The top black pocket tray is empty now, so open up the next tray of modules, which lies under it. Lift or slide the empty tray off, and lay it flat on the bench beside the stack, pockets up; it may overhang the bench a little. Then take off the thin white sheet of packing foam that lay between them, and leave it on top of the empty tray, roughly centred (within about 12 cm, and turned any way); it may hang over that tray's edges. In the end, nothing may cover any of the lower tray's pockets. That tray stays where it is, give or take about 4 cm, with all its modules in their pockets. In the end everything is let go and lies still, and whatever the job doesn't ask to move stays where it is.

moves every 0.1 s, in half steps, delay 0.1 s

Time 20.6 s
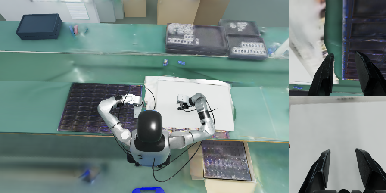C564 R554756356438578507513501599037e586723307 L494764359508597523401506510028e447706335

R496488504504494498500e499476506 L536496502503500494500e517514514
R496490504502494500500 L532490505505500494500
R494492503502494500500 L529488507507502495500
R495488506504496500500 L528490505505502494500
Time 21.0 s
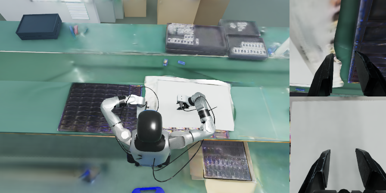C564 R554757356440580504510502599037e586721308 L498765359509597522401506510028e450708338

R496488504504496498500 L526490503505502494500
R496490504504496498500 L526490503504502496500
R498492504e500482504 L524490502504502496500
R500496502e500482502 L520488504505502494500
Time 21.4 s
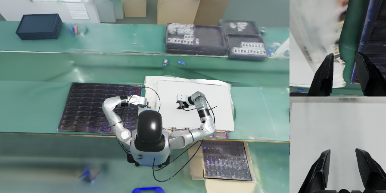C564 R553755357440580505509501600037e586720308 L501766359508597522401506510028e452709339

L514488503505502494500
L512488503505502494500
L512486503505502494500
L512486503505502494500
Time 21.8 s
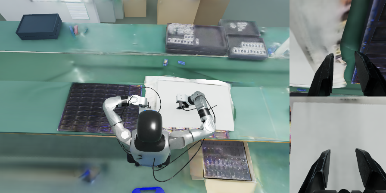C564 R553755357440580504507501600037e586719309 L501766359509597523401506510028e453709339

L510490503
L506492503
L504494500
L502496500
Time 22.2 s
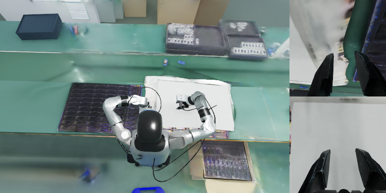C564 R553755357440580504508501600037e586718309 L503765359511597524401508511028e453709339

hold
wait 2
L504514502500504500500
L508524505500508500500
L507530507500508502500
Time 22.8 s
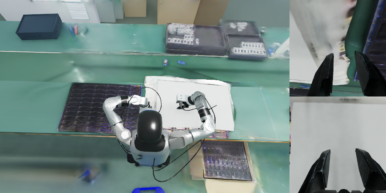C564 R553755357440580504508501600037e586718309 L504765360512596525401509512028e453709339

L502528504500506504500
L500524504
L498522502
L498522500
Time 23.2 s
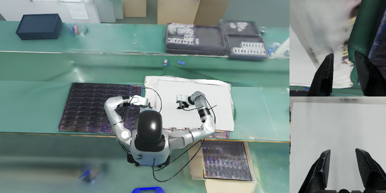C564 R553755357440580504508501600037e586718309 L505769361512596525402508515028e454711340

L498524498
L498522498
L498516500498502500472
L498510500498502500472
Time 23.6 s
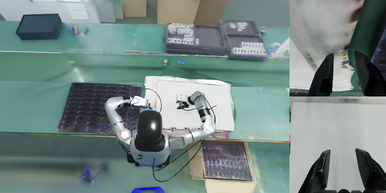C564 R553755357440580504508501600037e586718309 L505772361512596524402509516021e455712341

L496506498498502502487
L496506498498500502493
L496506496498500502493
L496506496498500502493
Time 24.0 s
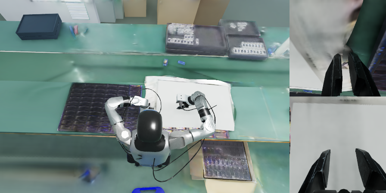C564 R553755357440580504508501600037e586718309 L505772361513596524402509516008e455713341

L496506496
L496506496
L496504498
L496504498
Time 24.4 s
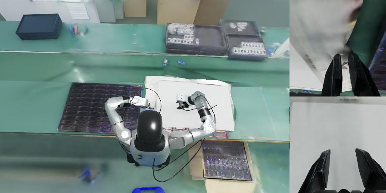C564 R553755357440580504508501600037e586718309 L505772361513596524402509516008e455712341

L498504498
L498504498
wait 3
R494502499507486495500 L494482499
R490502499511472487500 L490460499
R488506499516462482500 L474444499500500504493
R486508497516462480500 L470436501
R488510495514466481500 L450452501502502504493
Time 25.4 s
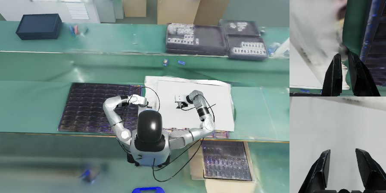C564 R552755357445584502493493599037e585718310 L500767361509597523401506515008e452710339

R488508495512468483500 L438472500503502508493
R490506495510472485500e495486510 L438484500503502510493
R490506497510472485500e495482510 L434488501503502512493
R490510495509474487500 L427488505505502513493
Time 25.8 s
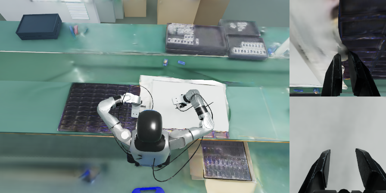C564 R550755357454589500474486596037e584718312 L488763360504597523401501515008e445707333

R487512493507474489500 L423490506505502513493e463506468
R488510495509472487500 L423492506505502513493e467508468
R488506497511472487500 L425488508505502513493
R490506497512472485500 L425486510507502513493
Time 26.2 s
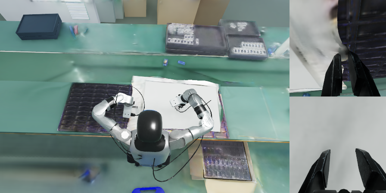C564 R549757357461592499459483590037e584716314 L473763360495597522401492514008e438708328

R488506497512472485500e495486510 L423488510507500513493
R488506497512472485500e493484509 L423492508505500513493
R490508495509474487500 L421494506505500515493
R490512495507474487500 L419494506503500514493
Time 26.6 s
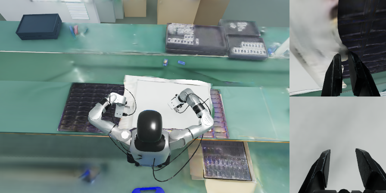C564 R547757357469595501444481580037e583714315 L459762361487596525402483514008e434708322

R488508497509474487500 L419494508503500514493
R488506497512472485500 L419494508503500512493
R490506497512472485500 L417492508505500513493
R490506499512472485500e493484509 L417490510507500515493
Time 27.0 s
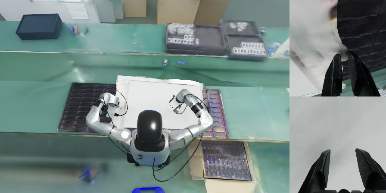C564 R546758356476597503431481570037e582714317 L444763360479595524404475513008e431708318

R490506499509474487500e493482509 L416490512507500515493
R492508495509474487500 L416490512507500515493
R493512493507474487500 L412488511507500515493
R488508497509472487500 L412486511506498517493
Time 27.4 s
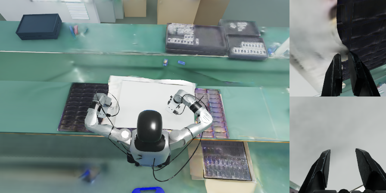C564 R544758356483598506420483557037e581712318 L429763361471593525406468513008e430709314

R488506499512472485500 L410486511506498517493
R490506499512472485500 L412488511506498517493
R490506499512474485500 L408488511506498519493
R490506499512474485500e491486509 L408488511506500517493
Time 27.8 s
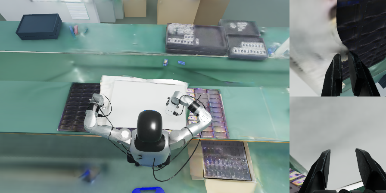C564 R543758356489599511411486543037e580712319 L415762361464590525409460512008e429709312

R490506499512472485500e491484509 L407490509504500517493
R492510497509472487500 L407490509504498519493
R492512495507474487500 L405494502502498518493
R490508499509474487500 L402506492498498520493
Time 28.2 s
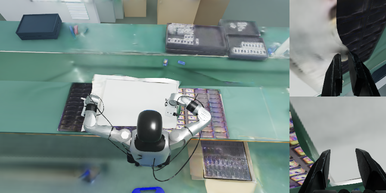C564 R541759356495599516404491527037e579710321 L400760363457585529413452509008e429708312

R488506499512474485500 L399510488496498520493
R494506499509482489500 L431506491495498514493
R492506499507482491500 L441494502501500512493
R492506499507484493500e493490505 L445492504503500512493
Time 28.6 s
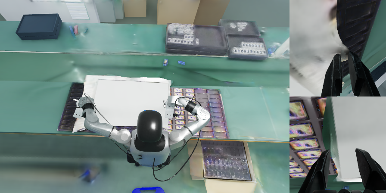C564 R540760356499598521401496514037e578710322 L387762361450582526416446509008e431707315

R492506499507484491500e491488507 L443490506503502514493
R494508497505486492500 L453488511503502512493
R496510498503492494500 L467488511503502508493
R490510499502494496500 L477496508506500505493
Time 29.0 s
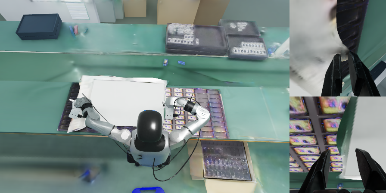C564 R539760356501597525400500506037e577708323 L379763361445580525420441510008e431709318

R484514498 L481502504
R484516498 L485506507
R486514497 L489502509504500504493
R488514497 L489500509
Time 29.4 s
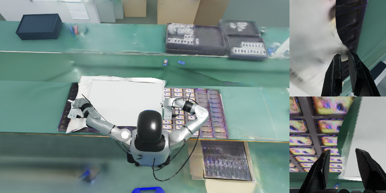C564 R537762356501597526400500504037e576709324 L376765361444579526420441509008e432711319

R488514497 L489500507
R490516497e491496509 L487500507
R492514495e493494507 L489498507
R496510498 L491494505
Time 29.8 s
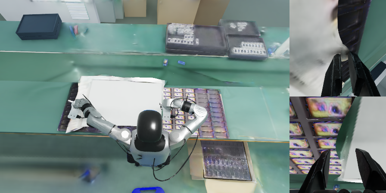C564 R535763356502597526400501504037e575710325 L375767362444579526420440509008e432713321

R496508498 L491490505
R496504500 L494490503
L494490503
L494490501
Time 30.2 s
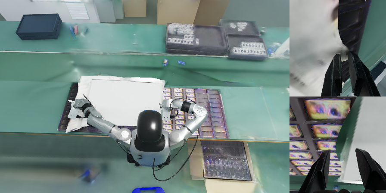C564 R535764356502597525400501504037e575709326 L375767362444579526420440509008e432713321

L494492501
L494494499
L496496498
hold
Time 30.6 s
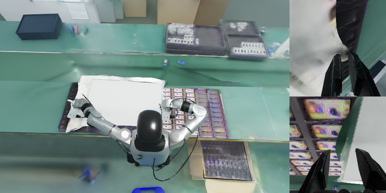C564 R534764356502597526400501504037e574709326 L374766363443578527421439508008e432713321

hold
hold
hold
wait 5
R506510523500498500500 L500500502500500500529
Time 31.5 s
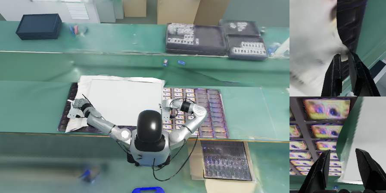C564 R534764356502597526400501504037e574709326 L374766363443578527421439509008e432713321

R511522545500496500500 L500500502500500500529
R516528556500496500500 L500500500500500500520
R519532550498496500500
R513532529 L508476501
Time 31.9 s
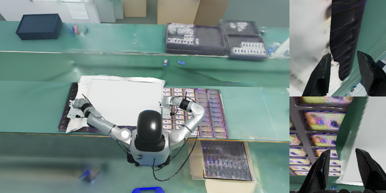C564 R535768362501597526400501500037e572711328 L374766362443578527421439508036e432712321

R511532515 L512450499
R506520505500502500464 L517444492498494500540
R504512502500502500464 L522456482494488497540
R514512501498504496479 L528466479497478494531
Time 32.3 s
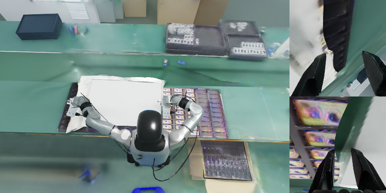C564 R535771365499597526400500498016e571713330 L377756363443577528420440505061e432707318

R502512498498502500493 L529472473499468490512
R502510498498502500493 L533478475499464488500
R502510498498502500493 L536480486501468488500
R502510498 L531480493505474490500
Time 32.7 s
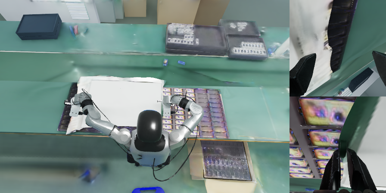C564 R536771365501596526400501499009e571713329 L381751358443580517418444490082e433703318

R502510498 L522488498505486492500
R502510498 L520490500503490494500
R502510498 L520488504502490496500
R502510498 L520488504502490496500
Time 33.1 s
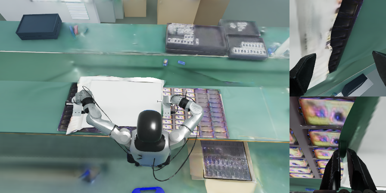C564 R536771365501596526400501499009e571713329 L384749356444582511418447480082e435702319

R502510498 L518488504505490494500
R502510498 L518488504505492494500
R502510498 L518488504504492496500
R502510498 L518490506502492496500
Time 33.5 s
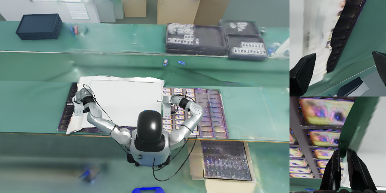C564 R536771365501596526400501499009e571713329 L386747355445583508419449473082e436701321

R502510498 L513494507
R502510498 L509496509
R502510498 L507500507
R502510498 L507500507
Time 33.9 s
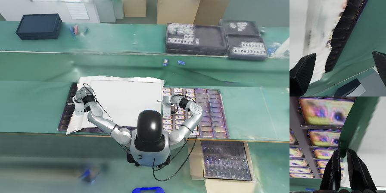C564 R536771365501596526400501499009e571713329 L387746355446584507419450469082e436700321

R502510498 L507500509
R502510498 L505500507
R502510498 L504500504
R502510498 L504500504
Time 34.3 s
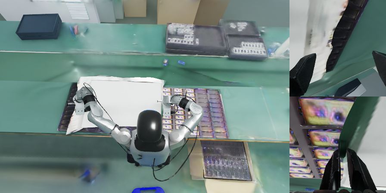C564 R536771365501596526400501499009e571713329 L387746356446584507419450470082e437700322

R502510498
R502510498
R502510498
R502510498
R502510498
R498492498
R494474497
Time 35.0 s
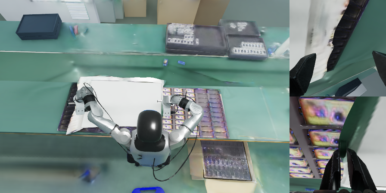C564 R536771366501596526400501499009e571712330 L388746356446584507419450470082e437700322

R474470495
R452470493
R433482491
R423490490
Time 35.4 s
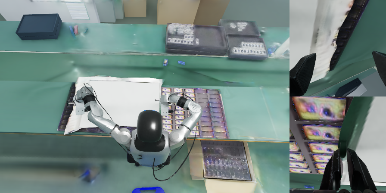C564 R531767365502597526400502499009e568711332 L388746356446584507419450470082e437700322

R429494491
R430494493500502502493
R426494492
R426494492
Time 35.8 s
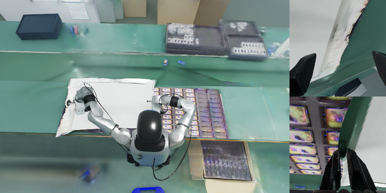C564 R517767363501597525400502497009e559712336 L388746356446584507419450470082e437700322

R438492498
R446494499502504502493
R454494501
R462494502e463484504
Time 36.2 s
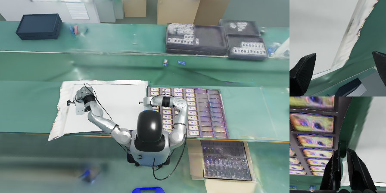C564 R505767361500597526400501496009e550713340 L388746356446584507419450470082e437700322

R470494503e470480501
R486498501
R490506499
R490506501
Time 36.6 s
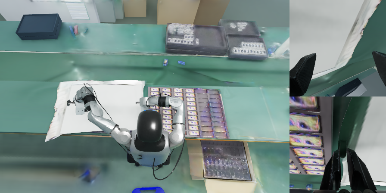C564 R500766361501596526400502497009e544711340 L388746356446584507419450470082e437700322

R488506503
R488506503
R488508503500500502493
R488508503e486492499
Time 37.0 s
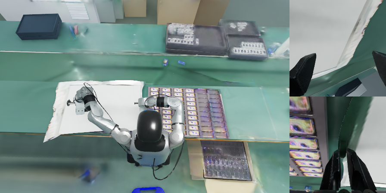C564 R498768360501597526400501497009e542712340 L388746356446584507419450470082e437700322

R492506503e486490499
R498504502
hold
hold
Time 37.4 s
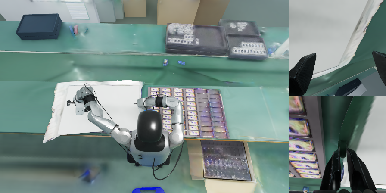C564 R497769360500597526400501496009e540711340 L388746356446584507419450470082e437700322

hold
hold
hold
hold
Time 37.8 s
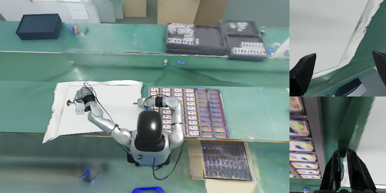C564 R497769360500597526400501497009e540711340 L388746356446584507419450470082e437700322

hold
hold
R500500500500500500529
R500500500500500500529
R500500500500500500521
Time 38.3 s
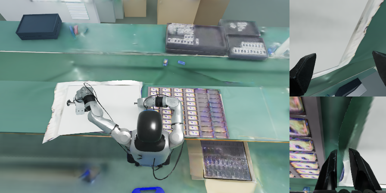C564 R497769361500597526400501497024e540711340 L388746356446584507419450470082e437700322

hold
hold
hold
hold
